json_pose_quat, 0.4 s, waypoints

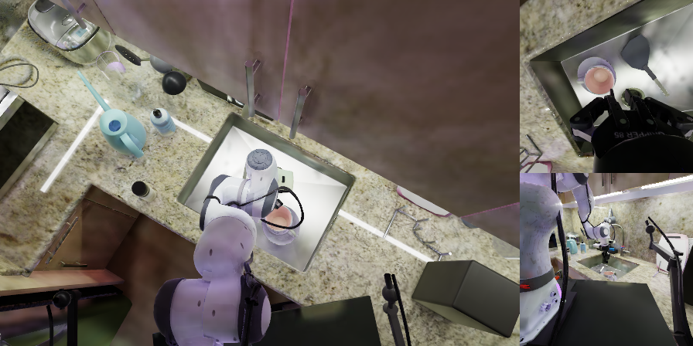R 562 -199 29, -16 -5 -99, 84 51 -16, 29. Camera 344 -139 1372, 23 -3 -97, -17 -99 0
{"arm": {"position": [0.562, -0.199, 0.029], "rotation": [0.057, -0.491, -0.867, 0.063], "gripper": 0.029}}

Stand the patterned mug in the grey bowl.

{"arm": {"position": [0.558, -0.198, 0.034], "rotation": [0.059, -0.495, -0.865, 0.064], "gripper": 0.028}}
